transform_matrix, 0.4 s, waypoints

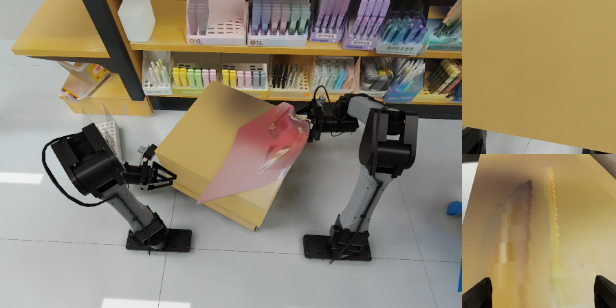R 357 -137 162, 4 99 -14, -7 -14 -99, 72. L 164 249 111, 7 -93 -35, -15 -36 92, 73. Camera -166 40 857, 50 3 -87, 5 -100 0
right matrix: 0.996 -0.072 0.043 0.357 -0.053 -0.135 0.989 -0.137 -0.065 -0.988 -0.139 0.162; gripper: 0.072
left matrix: 0.986 -0.150 0.070 0.164 0.011 -0.361 -0.932 0.249 0.165 0.920 -0.355 0.111; gripper: 0.073

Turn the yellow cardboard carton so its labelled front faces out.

right matrix: 0.976 -0.216 0.010 0.308 -0.046 -0.163 0.986 -0.130 -0.211 -0.963 -0.169 0.154
left matrix: 0.965 -0.204 0.163 0.196 0.092 -0.320 -0.943 0.244 0.245 0.925 -0.290 0.131; gripper: 0.071
